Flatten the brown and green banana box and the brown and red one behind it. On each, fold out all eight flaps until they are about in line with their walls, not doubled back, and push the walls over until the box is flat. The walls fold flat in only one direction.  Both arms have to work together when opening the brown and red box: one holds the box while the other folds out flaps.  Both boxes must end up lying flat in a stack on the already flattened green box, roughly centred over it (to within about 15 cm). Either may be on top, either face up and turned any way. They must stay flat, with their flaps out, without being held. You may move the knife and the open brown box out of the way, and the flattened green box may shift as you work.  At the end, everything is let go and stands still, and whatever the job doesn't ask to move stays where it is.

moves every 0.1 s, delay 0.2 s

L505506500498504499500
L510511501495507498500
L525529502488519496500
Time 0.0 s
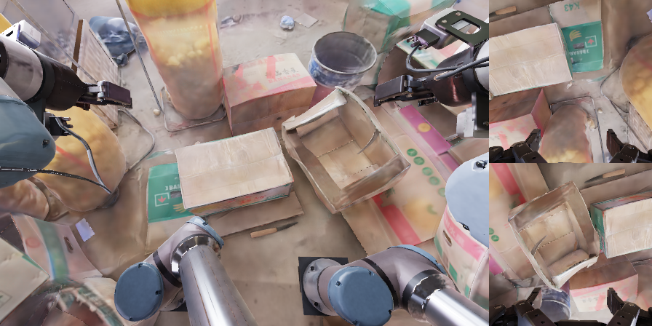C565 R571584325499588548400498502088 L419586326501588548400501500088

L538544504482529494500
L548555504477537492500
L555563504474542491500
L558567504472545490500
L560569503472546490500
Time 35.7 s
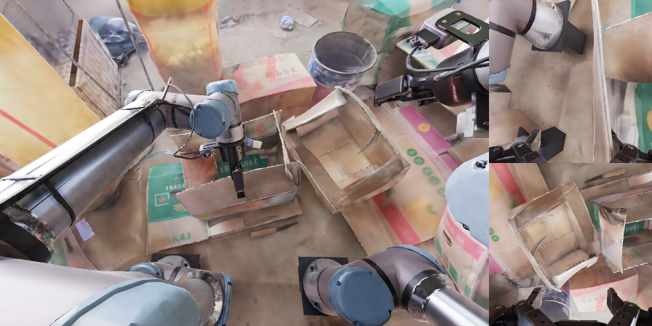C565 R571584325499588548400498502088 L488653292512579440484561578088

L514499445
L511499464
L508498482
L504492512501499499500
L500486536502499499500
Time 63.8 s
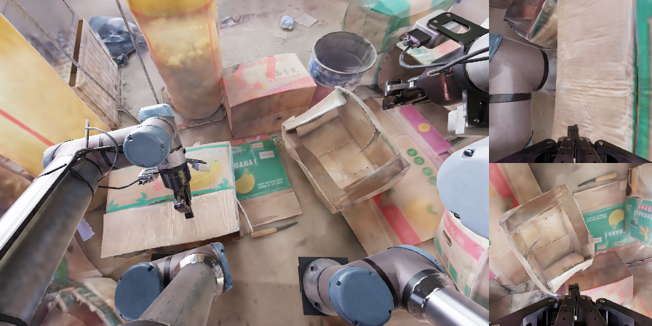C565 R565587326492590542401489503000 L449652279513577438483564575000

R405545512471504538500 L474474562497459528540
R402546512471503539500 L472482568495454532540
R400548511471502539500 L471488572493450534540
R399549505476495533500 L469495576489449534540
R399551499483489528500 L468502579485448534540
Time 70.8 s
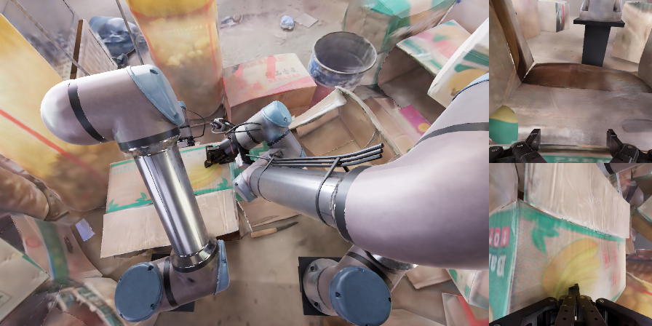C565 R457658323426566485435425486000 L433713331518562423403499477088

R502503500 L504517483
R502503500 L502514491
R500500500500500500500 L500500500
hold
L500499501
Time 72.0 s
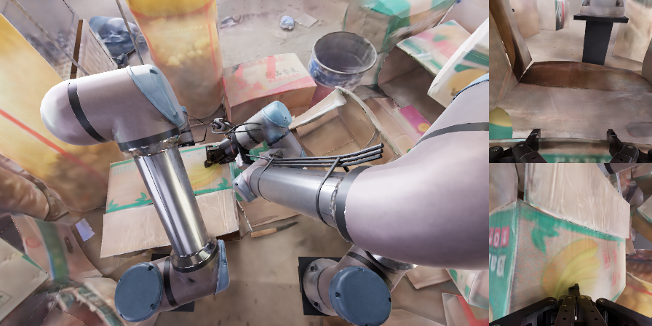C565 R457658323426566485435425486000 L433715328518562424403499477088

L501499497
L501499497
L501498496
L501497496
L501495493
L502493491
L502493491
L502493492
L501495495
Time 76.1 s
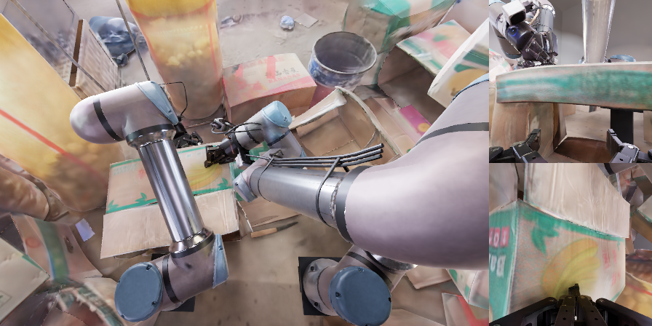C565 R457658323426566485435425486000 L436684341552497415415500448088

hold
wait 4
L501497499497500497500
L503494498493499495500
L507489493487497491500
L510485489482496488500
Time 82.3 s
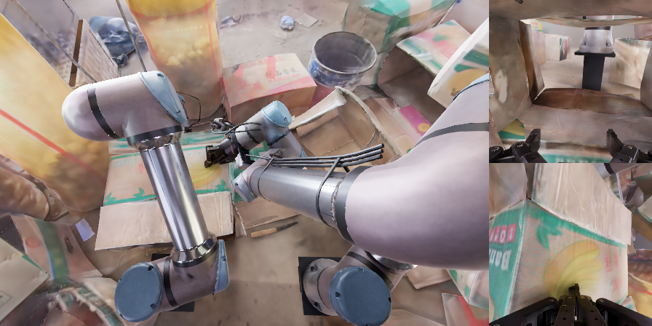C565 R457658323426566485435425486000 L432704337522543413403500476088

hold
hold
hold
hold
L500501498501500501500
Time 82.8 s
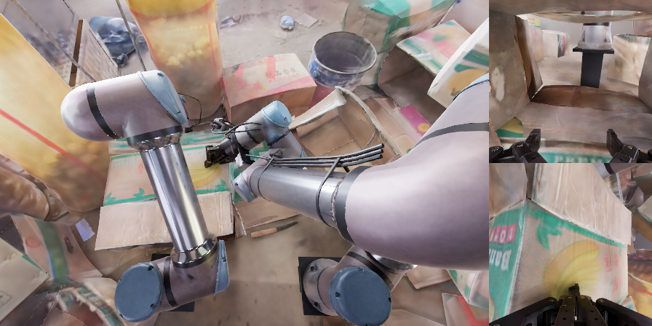C565 R457658323426566485435425486000 L431704337521545413403500477088

L501502495503501501500
L502505488507502502500
L504508482511502503500
L506511475515503504500
L507513470518503505500
L507513470519502505500
L507512471518501505500
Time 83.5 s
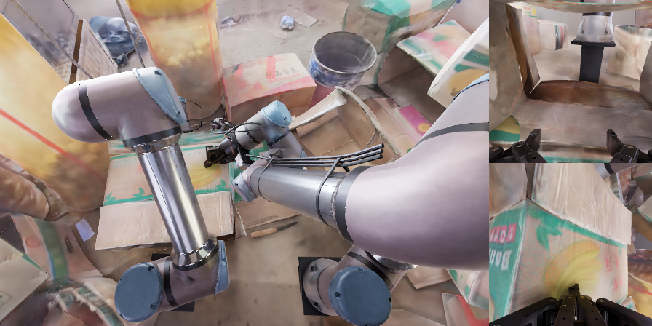C565 R457658323426566485435425486000 L432707331517556419402500479088

L506509476515501504500
L504507481511500503500
L502505488507500502500
L501503493504500501500
L501502496
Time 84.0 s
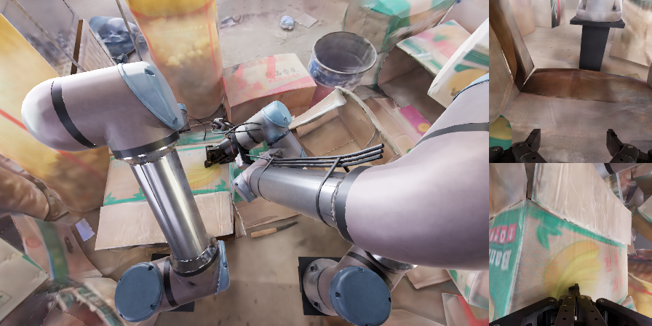C565 R457658323426566485435425486000 L434709325514567428402500480088

L500501498
hold
hold
hold
hold
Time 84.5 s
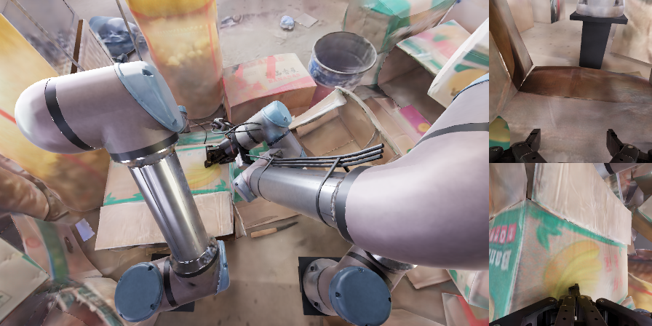C565 R457658323426566485435425486000 L434710324514568428402500480088

hold
L500500500499500499500
L500500500497500499500
L500502500493500498500
L500504500490500497500
L501508499488500497500
L501510499488500497500
L501513499489500498500
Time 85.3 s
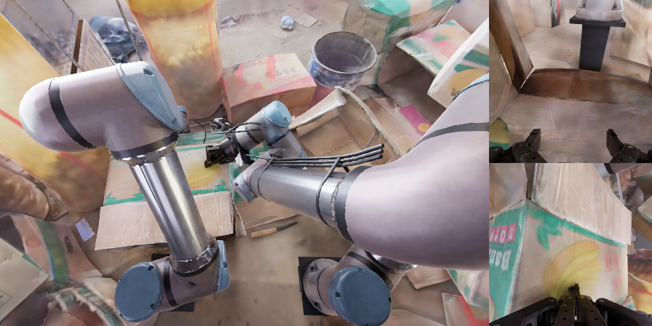C565 R457658323426566485435425486000 L434710324516563424402500480088

L501515499491500498500
L500513502494500499500
L500511504497500500500
L499508508501500501500
L498505511504500501500
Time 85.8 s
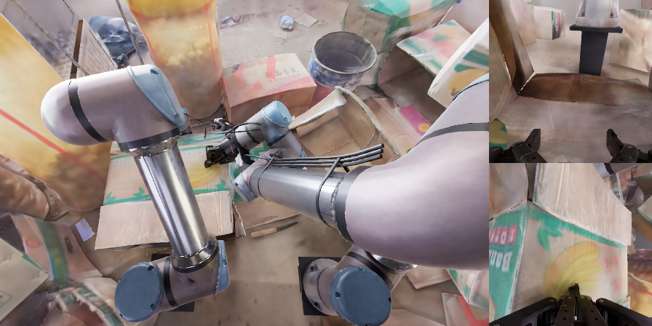C565 R457659323427566485435425487000 L434713324517556419402500480088

L497504515508500502500
L496503518511500503500
L496503520513500503500
L496503520513500503500
L496505522513500503500
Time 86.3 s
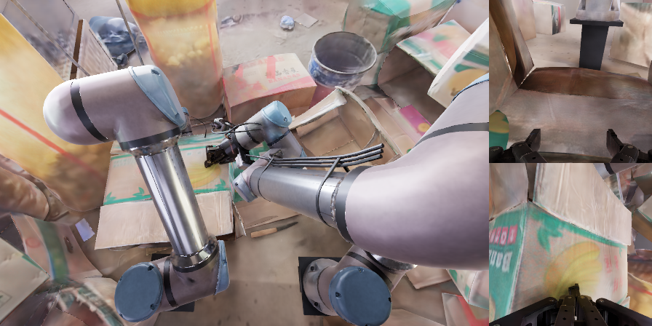C565 R457659323427566485435425487000 L433715328515562423402500480088

L495507524512500503500
L495509526511500503500
L494513527509500502500
L494517525506500502500
L494520527505500501500
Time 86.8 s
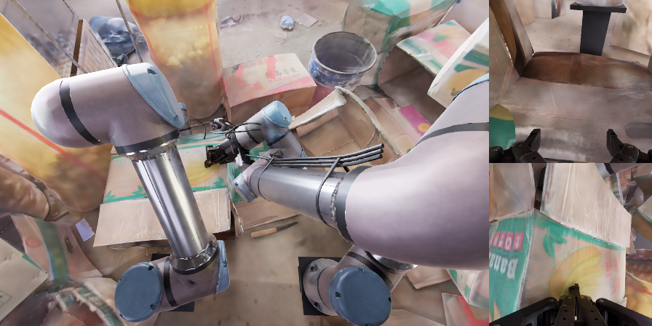C565 R457658323426566485435425486000 L432715334514571431402500480088

L500500500500500500500
hold
L501497496
L501497496
L501498497
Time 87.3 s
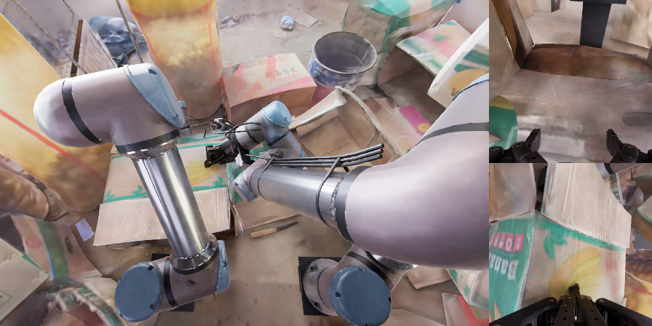C565 R457658323426566485435425486000 L431716335514572432402500480088

hold
hold
hold
hold
hold
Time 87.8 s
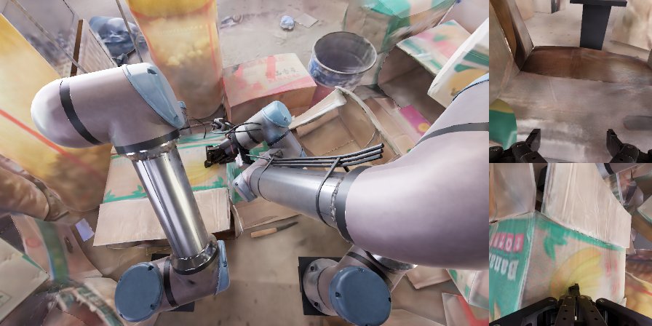C565 R457658323426566485436425486000 L431715334514572432402500480088

L500500501
R500501500 L500499501
R500502500 L500497500
R500503500 L500495500
R500503500 L500495499
R500504500 L500494499
R501503500 L500495499
R501503500 L500497499
R501503500 L500498499
R501503500
R501503500
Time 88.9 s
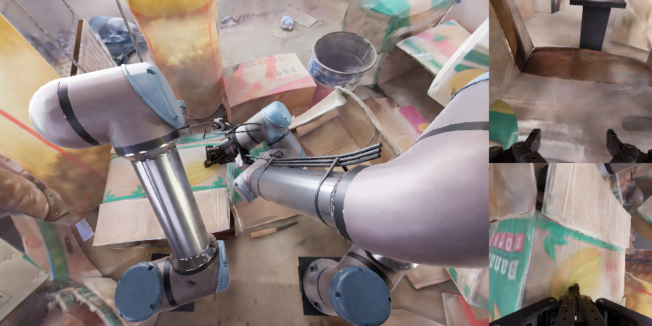C565 R457659323426566485436425486000 L431714334514572432402500480088

R501503500
R501503500
R501503500
R501503501
R501503501
R501503501
R501503501
R501503501
R501503501 L500501501500501500500
R501503501 L500502501499502500500
R501503501 L500505502498504500500
R501503501 L500507504497506499500
R501503500 L500509506497507499500
R501503500 L499509509497507499500
R501503500 L499508512499505500500
R501503500 L498507515500504500500
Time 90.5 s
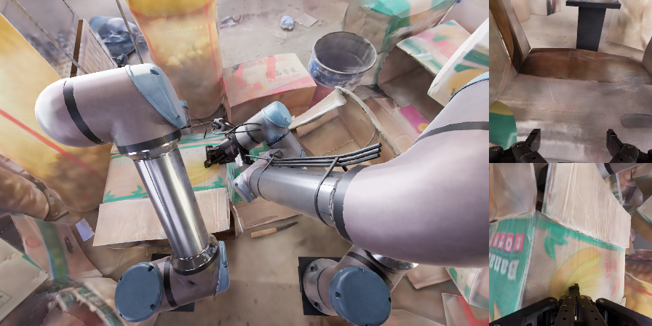C565 R457659323426566485436425486000 L431715336510570430401500486088

R501503501 L498506517502502500500
R501503501 L498504518
R501503501 L498504518503501500500
R501503501 L498503518
R501503501 L499503515502500501500
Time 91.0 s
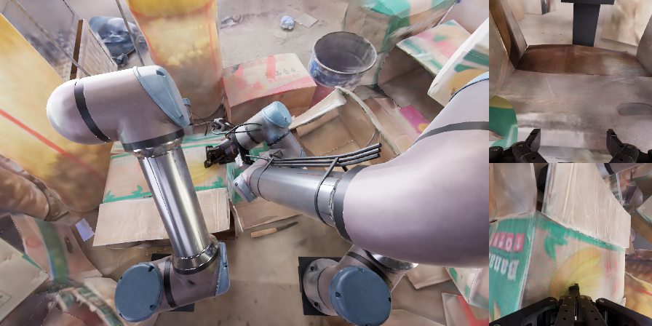C565 R457659323426566485436424486000 L430716340508571430401500488088

R501503501 L499502512
R501503500 L500502508
R501503500 L501501505
R501503500 L501501503
R501503500 L501501501
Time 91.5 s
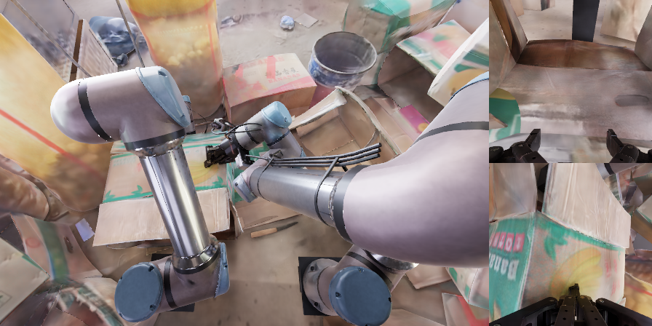C565 R457659323426566485436424486000 L430717344508572432401499488088

R501503501
R501503501
R501503501
R501503501
R501503501
R501503501
R501503500
R501503500
R501503500
R501503500 L500502501501500500500
R501503501 L500503502
R501503501 L499507504
R501503501 L499509506502500500500
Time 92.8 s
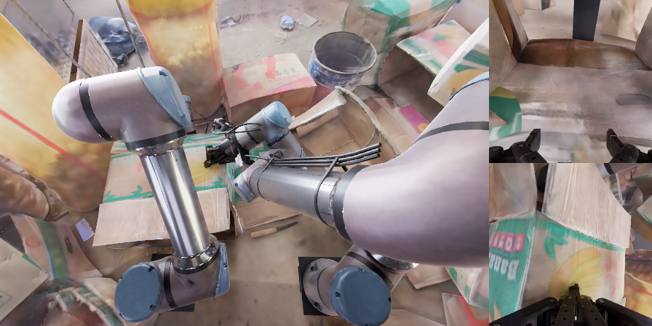C565 R457659323426566485436424486000 L430717344508573432401499488088

R501503501 L499512507
R501503501 L498512508
R501503501 L499512508
R501503500 L499511507
R501503500 L499509506
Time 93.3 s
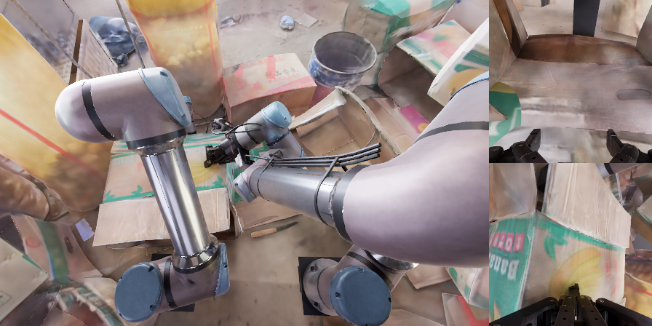C565 R457659323426566485436424486000 L430720346508574433401500488088

R501503500 L499507505
R501503500 L499505504
R501503501 L500503503
R501503501 L500502502
R501503501
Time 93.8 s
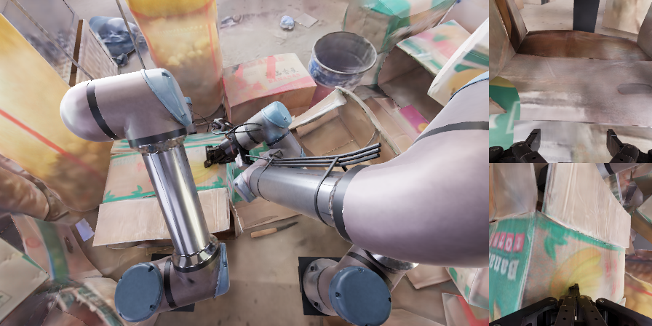C565 R457659323426566485436424486000 L430722347508574433401500488088

R501503501
R501503501
R502503500
R502503500
R502503500
R502503500
R501503501
R501503501
R501503501
R501503501 L500495500499500500500
R501503501 L500489499497500499500
R502503501 L502476498492498498500
R502503501 L504464496487496497500
R501503500 L508457498482488495500
R501503501 L513453501478481493500
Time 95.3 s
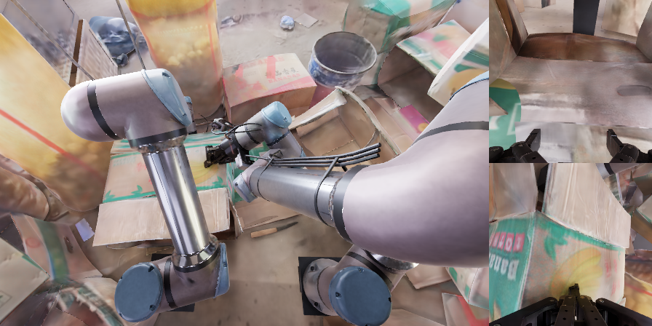C565 R457659323426566485436424486000 L431718346510569429401500487088

R501503501 L517455503476474491500
R501503501 L519456506475470490500
R501503501 L526458509474466489500
R501503501 L532459511474464488500
R501503501 L545462515476462487500
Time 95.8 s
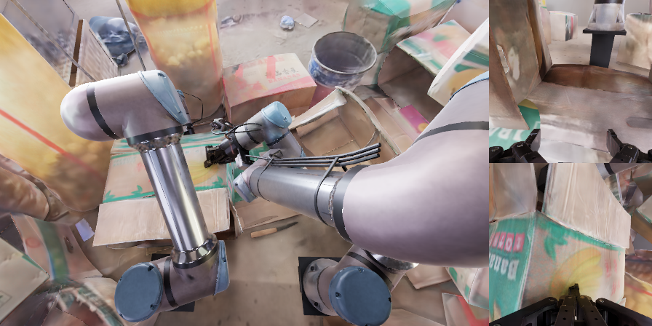C565 R457659323426566485436424486000 L436705347535548420408502461088

R501503501 L555464518477461486500
R501503501 L553471518482466487500
R501503501 L547477516486472489500
R502503501 L532485512491481493500
R501503501 L520491507494488495500
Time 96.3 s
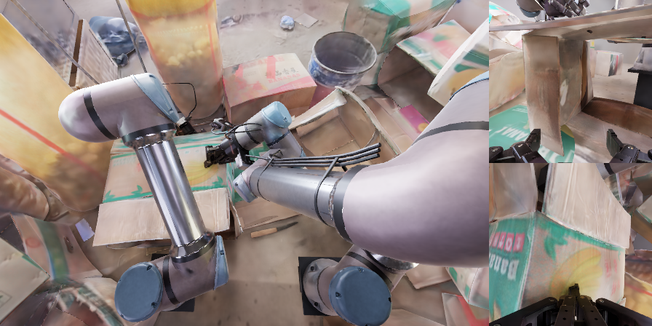C565 R456659323426566485436424486000 L450696351566527429427501432088

R501503501 L510495504496494498500
R501503501 L505498501498497499500
R502503501 L502499500
R502503501
R501503501
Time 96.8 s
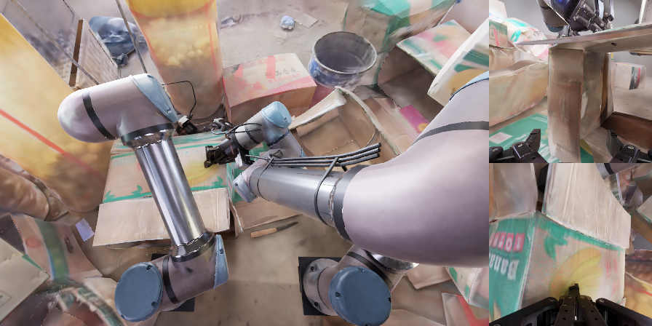C565 R457659323426566485436424486000 L455694352573521435434500425088

R501503501
R501503501
R501503501
R501503501
R501503501
R502503501
R502503501 L502500498
R502503501 L504500496
R501503501 L511500491
R501503501 L517499486
R501503501 L523499483
R501503501 L526499481
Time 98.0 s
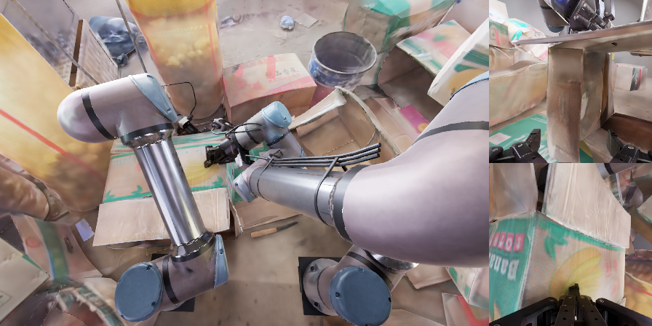C565 R457659323426566485436424486000 L456694350573520435434500425088

R501503501 L528499483
R501503501 L529499486
R501503501 L531499491
R501503501 L532499495
R501503501 L530499500
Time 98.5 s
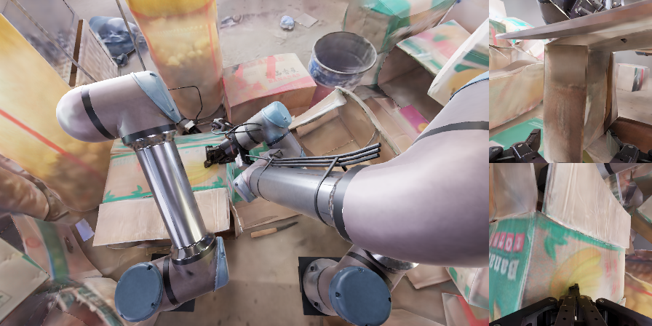C565 R457659323426566485436424486000 L464694345573520435434500425088

R501503501 L527499505
R501503501 L520499513
R501503501 L513499520
R501503501 L508499527
R501503501 L505500531
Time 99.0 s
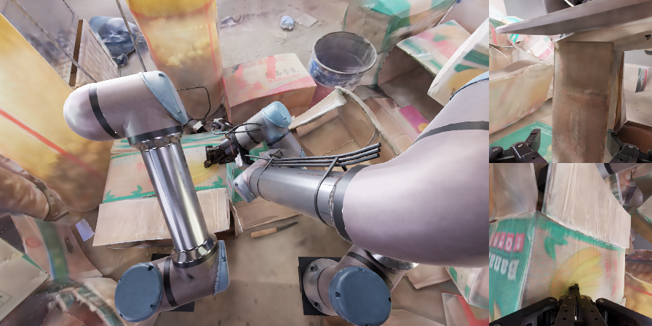C565 R457659323426566485436424486000 L471693346573521435434500425088

R501503500 L509500537
R501503500 L513500540500498500500
R500503500 L518501541501496501500
R500503500 L520501540501494502500
R500503500 L519501537502491503500
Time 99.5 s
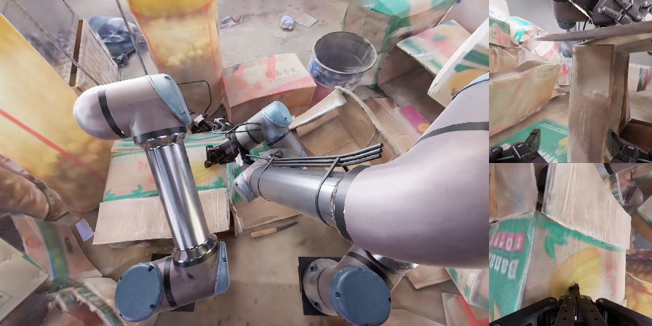C565 R457659323426566485436425486000 L473693356574521436434500424088

R500503500 L520501534503489504500
R501503500 L523501530503489504500
R501503500 L526501527503490504500
R501503500 L524499521503493503500
R501503500 L521499515502495502500
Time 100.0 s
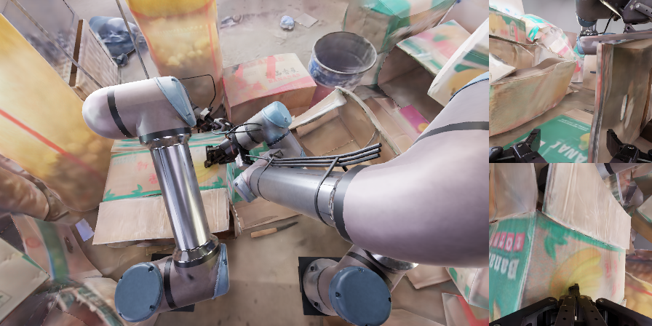C565 R457659323426566485436425486000 L479694365579525443442499419088

R501503501 L515499510502497501500
R501503501 L509499506
R501503501 L505499503
R501503500 L503499502
R501503500 L502498501
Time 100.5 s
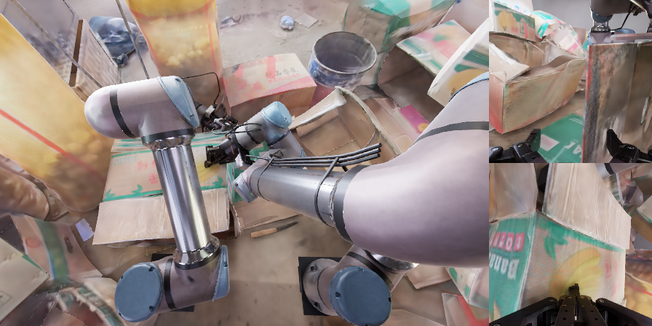C565 R457659323426566485436425486000 L484694368580527447445500416088

R501503500 L502498501
R501503500 L502498501
R501502500
R501503501
R501503501
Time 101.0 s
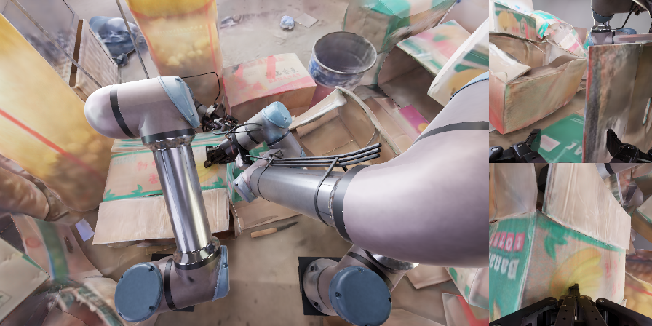C565 R457659323426566485436425486000 L484693369581527447445500416088

R501503501
R501503500
R501503500
R501503500 L494501498
R501503500 L489501497
R501503500 L474500492
R501504501 L459500487
R501504501 L448499481499501500500
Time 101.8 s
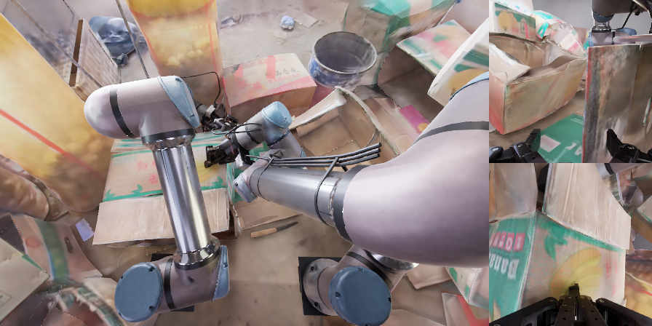C565 R457659323426566485436425486000 L483693368581527447445500416088

R501504501 L441499476499503499500
R501504500 L437499463498507498500
R501504501 L434499452497511497500
R501504501 L432498439496518495478
R501504500 L430498431495524494478
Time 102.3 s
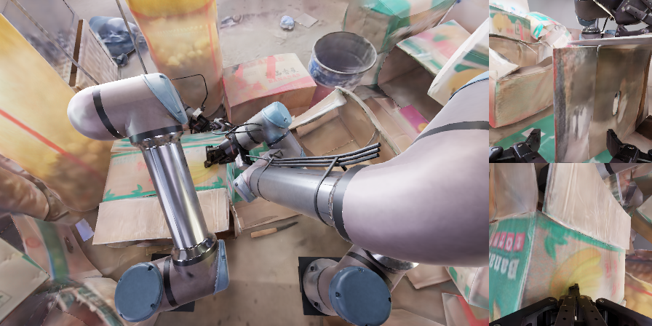C565 R457659323426565485436424486000 L466693362579526444442500418088

R501504500 L431497431494530494478
R501504500 L434498433493535493490
R501504500 L436499439493539494489
R501504501 L438498446493541494500
R501504501 L441498455493543495500
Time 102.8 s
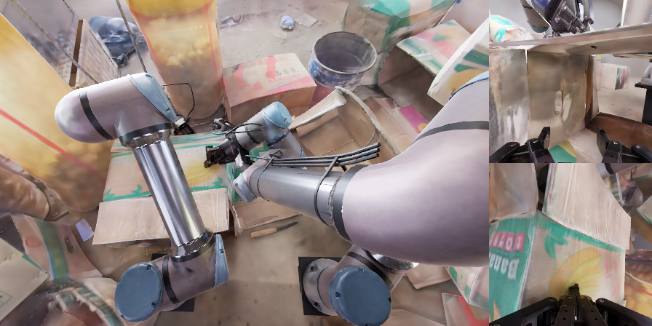C565 R457659323426565485436424486000 L446692342561519423421499438066

R502504501 L445498463494544496500
R502504501 L446498472494546498500
R502504501 L446498478495547499500
R502504501 L446498486496547499500
R502504501 L445499491496546499500
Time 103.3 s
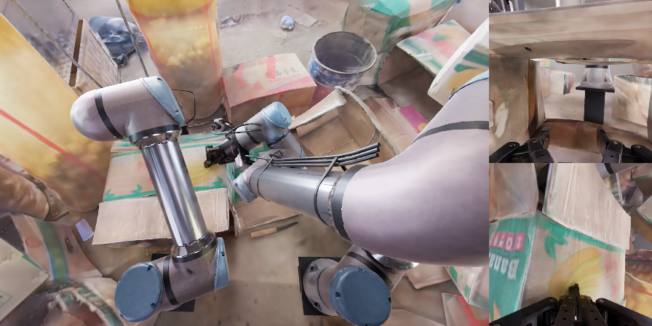C565 R456659323426565485436424486000 L427691330515511402401499485066

R501504501 L442499501496545500500
R501504501 L439499509495545500500
R501504501 L435499516495545501500
R501504501 L433499522495544501500
R502504500 L443500520495537501500
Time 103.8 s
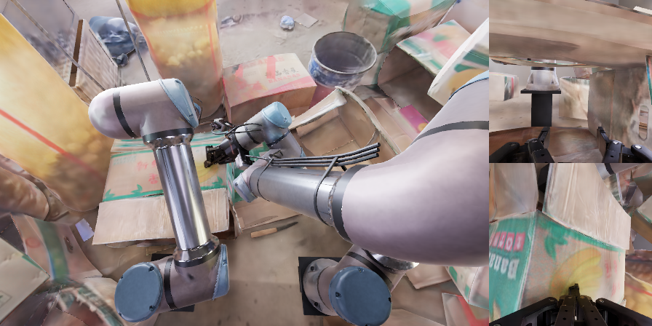C565 R456659323426565485436424486000 L411690330473508404404499527066

R502504500 L453500518496530501500
R502504500 L469501513497520501500
R502504500 L482501508498512500500
R502503500 L490501504499506500500
R501503501 L495501502
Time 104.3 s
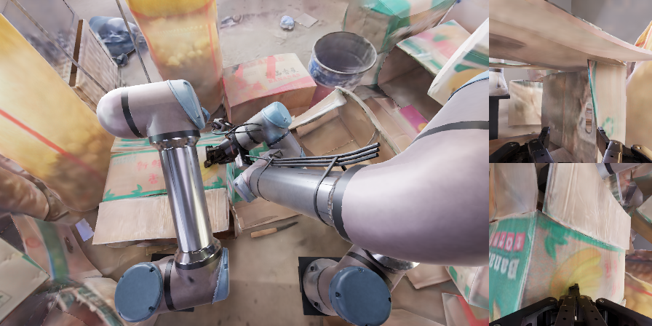C565 R456659323426565485436424486000 L396690336443503418418500557066

R501504501 L498501501
R501504501
R501504501
R501504501
R501504501
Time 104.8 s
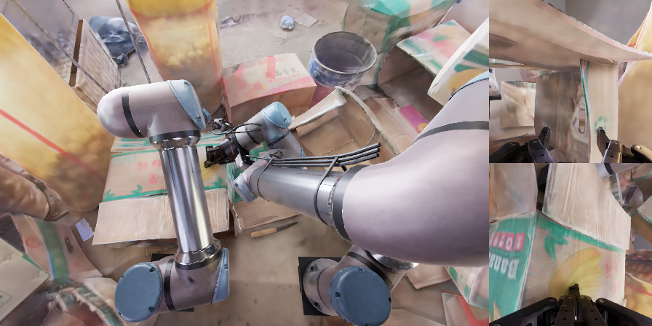C565 R456659323426565485436424486000 L395690337441503419419500559066

R501503501
R501503501
R501504501
R501504501
R502504501 L497500499500500500508
R502504501 L494500498500500500508
R502504500 L487500497500500500508
R502504500 L479500496500500500508
R502504500 L474499495
R502503501 L471499495
R501503501 L470498495
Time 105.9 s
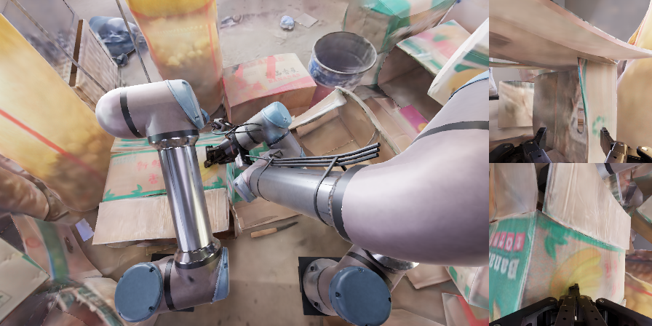C565 R457659323426565485436424486000 L392691336441503419419500559074

R501503501 L469498495
R501504501 L470498496
R501504501 L470498497
R501504501 L474498504502499499500
R501504501 L477498510503498499500
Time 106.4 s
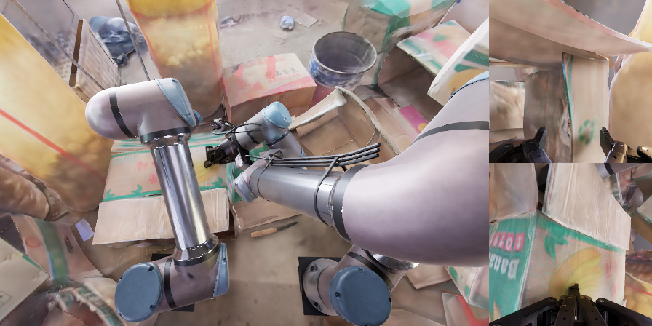C565 R457659323426565485436424486000 L382691335441503419419501559074

R501504501 L482498519506496497500
R501504501 L486498526507494497500
R502504501 L488499530511492494500
R502504500 L489500531514491493500
R502504500 L487501530518489490500
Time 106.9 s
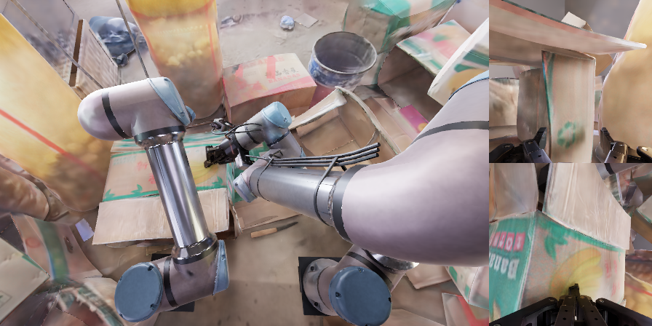C565 R456659323426565485436424486000 L378691340444508417417500556074

R502503500 L486500529522488489500
R502503500 L482498529525488488500
R501503501 L479499528527488488500
R501504501 L476499527527490488500
R501504501 L473498526526491489500
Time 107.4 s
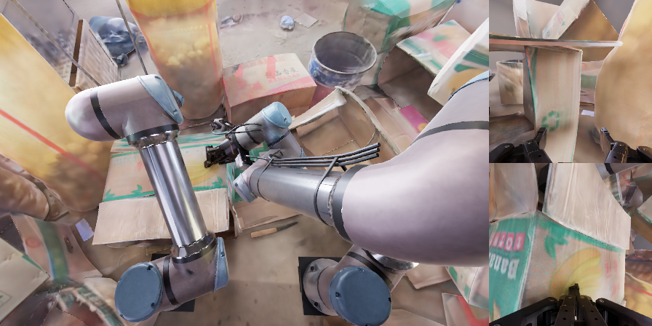C565 R457659323426565485436424486000 L374692349458534416410500544074

R501504501 L470498523520495492500
R501504501 L467498520514498494500
R501504501 L471497516509500497500
R501504501 L474497513505501498500
R501503501 L482496509503501500500
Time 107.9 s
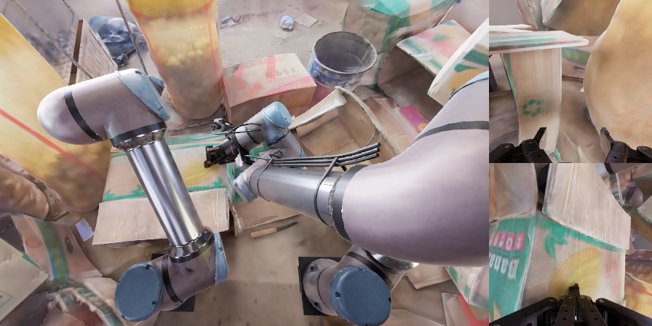C565 R457659323426565485436424486000 L366692355466552422408501540074

R502503501 L488497506
R502504501 L493498503
R502504501 L496499501
R502504500 L497499501
R502504501 L498499500
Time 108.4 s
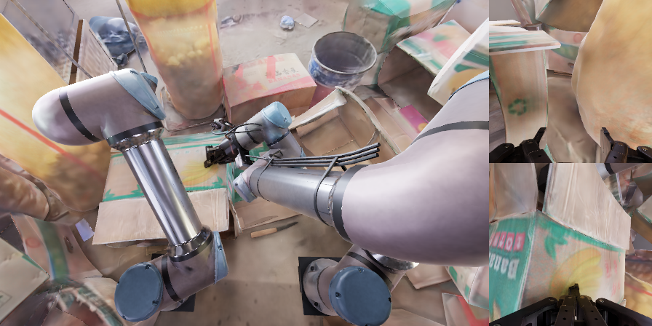C565 R456659323426565485436424486000 L362692357466554423409500541074

R501504501 L498499500
R501504501
R501504501
R501504501
R501503501
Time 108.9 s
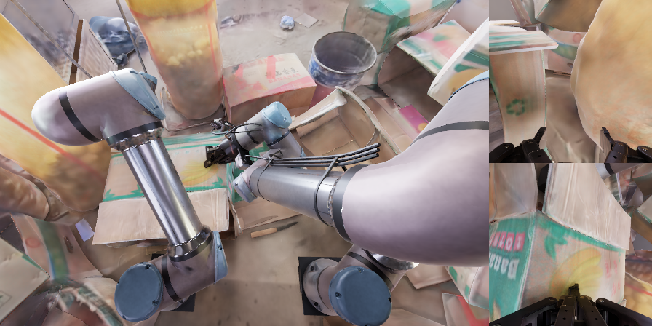C565 R456659323426565485436424486000 L362692357466554423409500541074

R502504500
R502504500
R502504500 L504501498499501500507
R502504500 L508502496498501500507
R501504501 L517504490495502502507
R501503501 L526506484492502503507
R501504501 L535508478489503505500
R501504501 L542510473486504506500
R501504501 L545509469481505508500
